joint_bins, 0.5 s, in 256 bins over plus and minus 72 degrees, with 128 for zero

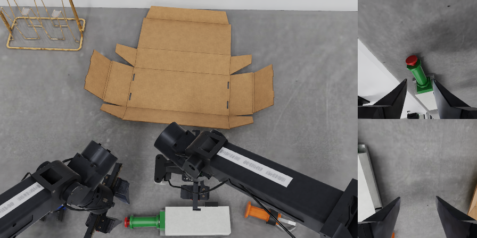R joints 50 102 76 -55 10 -38, 254 -51 77, 20 -1 -98, 98 -4 20, 53. L joints -36 74 46 -50 18 -108, 164 113 78, -5 -38 -93, 94 -32 8, 38. Camera 1 -3 853, 45 -1 -89, 1 -100 1

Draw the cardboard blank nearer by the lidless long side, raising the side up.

121 139 137 139 137 122 118 135 130 131 123 132 155 96
